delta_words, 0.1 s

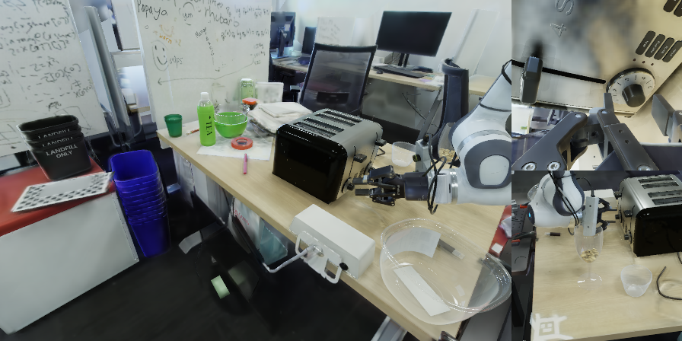R 305 410 573, -86 32 40, 40 91 12, 42. Camera 468, 2 54 84, 100 -3 0

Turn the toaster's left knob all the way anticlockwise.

R left 8 down 8 away 8 ccw 1 tipright 1 close 1
